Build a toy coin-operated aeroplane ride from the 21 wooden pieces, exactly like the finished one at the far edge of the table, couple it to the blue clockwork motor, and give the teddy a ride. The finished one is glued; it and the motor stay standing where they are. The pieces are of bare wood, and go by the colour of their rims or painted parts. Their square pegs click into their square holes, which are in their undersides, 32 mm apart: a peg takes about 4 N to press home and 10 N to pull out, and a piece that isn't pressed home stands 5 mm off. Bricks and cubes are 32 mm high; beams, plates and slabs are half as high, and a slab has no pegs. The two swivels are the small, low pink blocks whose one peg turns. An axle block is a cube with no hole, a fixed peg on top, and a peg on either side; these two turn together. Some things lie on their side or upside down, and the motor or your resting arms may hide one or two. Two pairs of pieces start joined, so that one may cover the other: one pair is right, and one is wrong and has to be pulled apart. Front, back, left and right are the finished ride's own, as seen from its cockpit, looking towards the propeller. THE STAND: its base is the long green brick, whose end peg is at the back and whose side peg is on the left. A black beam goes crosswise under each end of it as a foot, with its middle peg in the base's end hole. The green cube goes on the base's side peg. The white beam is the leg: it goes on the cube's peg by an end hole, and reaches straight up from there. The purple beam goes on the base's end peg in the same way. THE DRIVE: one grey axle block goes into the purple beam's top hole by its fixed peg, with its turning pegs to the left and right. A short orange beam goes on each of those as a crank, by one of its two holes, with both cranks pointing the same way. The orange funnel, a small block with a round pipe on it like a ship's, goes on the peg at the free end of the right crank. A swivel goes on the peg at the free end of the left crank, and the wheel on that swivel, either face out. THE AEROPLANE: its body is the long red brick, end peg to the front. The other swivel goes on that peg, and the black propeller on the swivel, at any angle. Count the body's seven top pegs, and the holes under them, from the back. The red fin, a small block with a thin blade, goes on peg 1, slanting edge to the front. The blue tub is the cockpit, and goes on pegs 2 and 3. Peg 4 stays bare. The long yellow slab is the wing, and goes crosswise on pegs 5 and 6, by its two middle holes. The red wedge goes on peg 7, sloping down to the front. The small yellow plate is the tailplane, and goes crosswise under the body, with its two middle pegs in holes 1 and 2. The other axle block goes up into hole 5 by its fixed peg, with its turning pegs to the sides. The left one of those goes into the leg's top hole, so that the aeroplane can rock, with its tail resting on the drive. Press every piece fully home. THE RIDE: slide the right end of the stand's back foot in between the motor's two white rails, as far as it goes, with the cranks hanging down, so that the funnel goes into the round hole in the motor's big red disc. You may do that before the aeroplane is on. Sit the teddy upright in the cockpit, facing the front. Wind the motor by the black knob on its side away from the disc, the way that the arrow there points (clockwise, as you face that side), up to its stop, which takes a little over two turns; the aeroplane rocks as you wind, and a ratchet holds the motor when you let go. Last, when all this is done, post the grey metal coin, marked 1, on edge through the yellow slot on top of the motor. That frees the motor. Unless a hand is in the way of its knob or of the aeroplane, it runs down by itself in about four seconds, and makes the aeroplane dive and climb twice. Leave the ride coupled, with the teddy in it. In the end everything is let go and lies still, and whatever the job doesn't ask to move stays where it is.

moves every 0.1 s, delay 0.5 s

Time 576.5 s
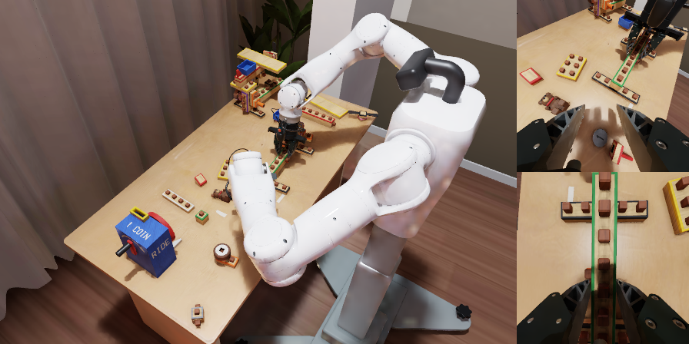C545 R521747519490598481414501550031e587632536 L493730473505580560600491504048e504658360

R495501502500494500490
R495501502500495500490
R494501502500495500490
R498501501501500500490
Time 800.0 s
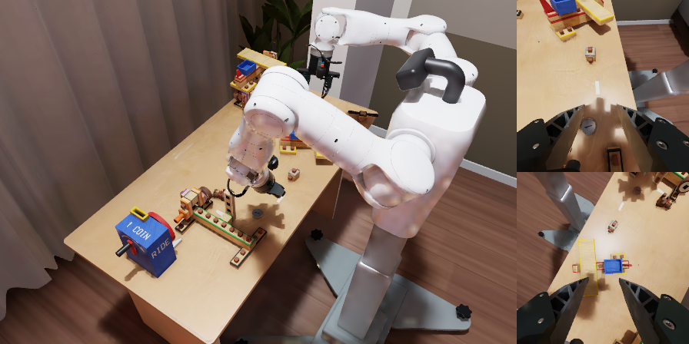C545 R547699544492598480400493505049e629638545 L508730463531587538577500437049e505603408

R501520498505471503500
R502520498505472502500
R502520499505472502500
R501520498505471502500e500502500
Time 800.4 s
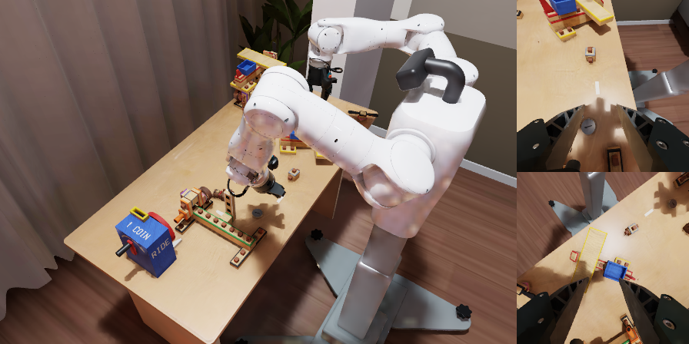C545 R548707544496599485408490463049e628637545 L508730463531587538577500437049e505603408

R501520497505472503500e500497500
R501519497505472503500
R502518498505472502500
R502515503506471502500e488467498
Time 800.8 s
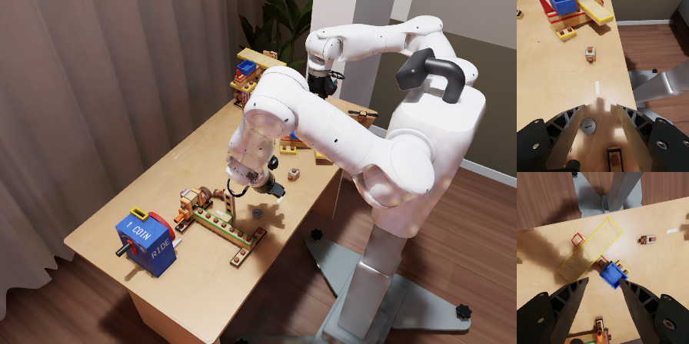C545 R548714545495600492432491428049e628638545 L508730463531587538577500437049e505603408

R502512504506475502500e492482499
R502510502504481501500
R500518499502489501500
R499527499501496500500
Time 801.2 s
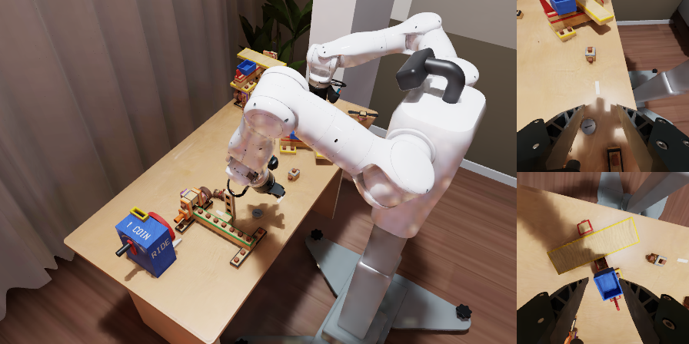C545 R547722544493600495461493408049e628636545 L508730463531587538577500437049e505603408

R502531498e482498500
R502527499e481495499
R501514501
R499504501
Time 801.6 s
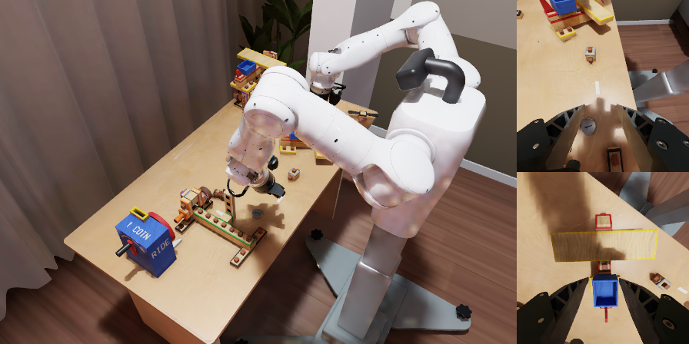C545 R548728545490600500496499400049e624628545 L508730463531587538577500437049e505603408

hold
hold
hold
R498511500
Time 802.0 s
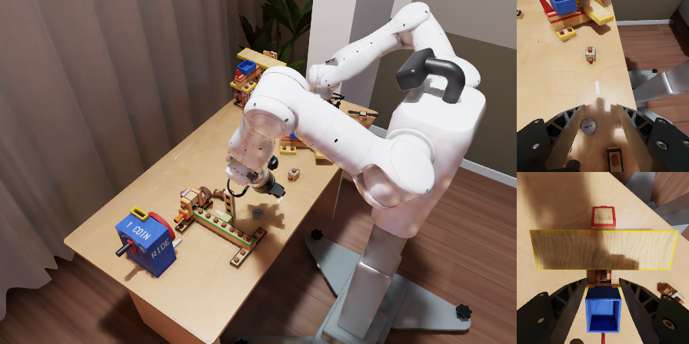C545 R548738545491600500498500400049e619629545 L508730463531587538577500437049e505603408

R496522500500499501500
R498524499
R500522499
R500516499e486500498
R500513499e487498498
R500506501
